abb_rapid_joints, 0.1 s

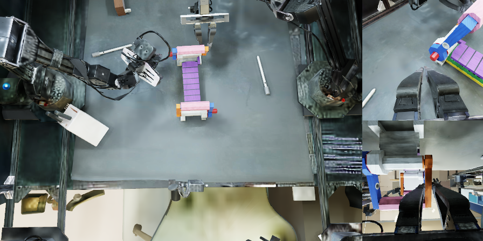R joints -36 41 -22 43 106 49, 121 -48 110, -82 -4 -56, 6 -100 -2, 11. L joints -6 2 52 96 42 -135, 112 108 71, 61 -56 -56, -68 -73 -1, 0. Camera -291 28 1039, 18 1 -98, -1 -100 -1
T_ROB_R: MoveAbsJ [-36.1,41.3,-22.0,43.2,106.0,49.2], vmax, fine, tool0;
T_ROB_R: g_MoveTo 11.4;
T_ROB_L: MoveAbsJ [-6.2,2.0,51.8,95.7,41.7,-134.6], vmax, fine, tool0;
T_ROB_L: g_MoveTo 0.0;

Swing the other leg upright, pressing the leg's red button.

T_ROB_R: MoveAbsJ [-38.1,46.4,-25.9,49.6,112.0,48.9], vmax, fine, tool0;
T_ROB_R: g_MoveTo 0.0;
T_ROB_L: MoveAbsJ [-6.1,1.9,52.2,95.5,41.8,-134.7], vmax, fine, tool0;
